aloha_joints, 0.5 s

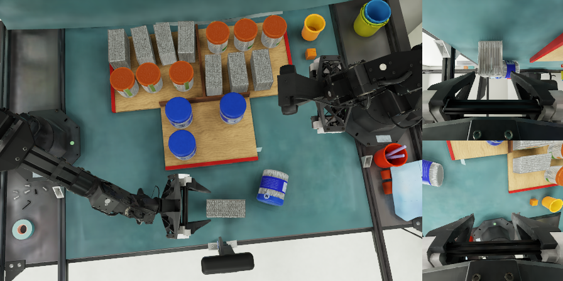R joints 13 -25 28 -10 87 18, -20 -236 228, 16 5 -99, 98 -7 16, 66. L joints -37 15 34 104 25 55, -217 35 74, -8 -79 -61, 100 -10 0, 66. Camera -236 12 930, 21 -1 -98, -10 -99 -1
[-0.639, 0.259, 0.585, 1.811, 0.437, 0.953, 0.98, 0.233, -0.434, 0.484, -0.169, 1.514, 0.308, 0.99]

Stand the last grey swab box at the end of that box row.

[-0.652, 0.257, 0.580, 1.810, 0.445, 0.959, 1.00, -0.033, -0.542, 0.554, -0.001, 1.497, -0.012, 1.00]
